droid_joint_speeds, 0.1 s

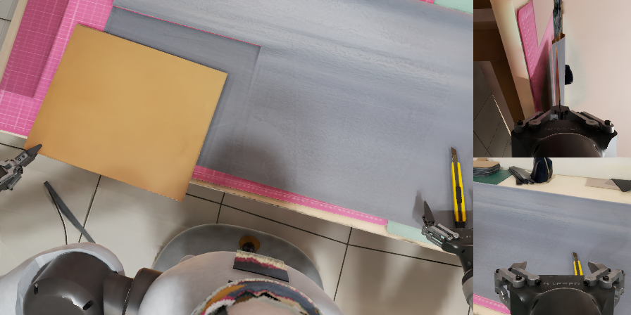R joints -121 73 72 135 20 -33 -38, 297 -344 134, 78 21 -59, 26 -96 0, 102. L joints 126 -33 -33 -62 -109 29 83, 211 499 48, 85 -53 -7, 6 -5 100, 2. Camera 99 36 1211, 16 4 -99, 24 -97 0

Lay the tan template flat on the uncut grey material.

[0.00, 0.00, 0.00, 0.00, 0.00, 0.00, 0.00, 0.00, 0.24, -0.11, -0.10, -0.49, -0.09, -0.25, -0.31, 1.00]
